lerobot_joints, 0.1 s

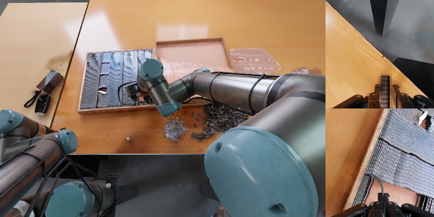R joints 120 -68 114 -154 -86 97, 455 127 68, 24 21 -95, 87 38 31, 3. L joints 104 -99 152 -143 -90 -28, 226 503 16, -1 0 -100, -67 74 0, 25. Camera 48 24 787, 42 1 -91, -1 -100 -2
{"right_j1.pos": 120.1, "right_j2.pos": -67.5, "right_j3.pos": 113.6, "right_j4.pos": -154.3, "right_j5.pos": -86.2, "right_j6.pos": 96.5, "right_grip.pos": 4, "left_j1.pos": 104.1, "left_j2.pos": -98.6, "left_j3.pos": 152.3, "left_j4.pos": -143.4, "left_j5.pos": -90.2, "left_j6.pos": -28.0, "left_grip.pos": 29}

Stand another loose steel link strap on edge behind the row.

{"right_j1.pos": 120.3, "right_j2.pos": -66.0, "right_j3.pos": 108.9, "right_j4.pos": -145.3, "right_j5.pos": -88.4, "right_j6.pos": 103.3, "right_grip.pos": 0, "left_j1.pos": 104.2, "left_j2.pos": -98.2, "left_j3.pos": 152.4, "left_j4.pos": -144.0, "left_j5.pos": -90.2, "left_j6.pos": -27.9, "left_grip.pos": 29}
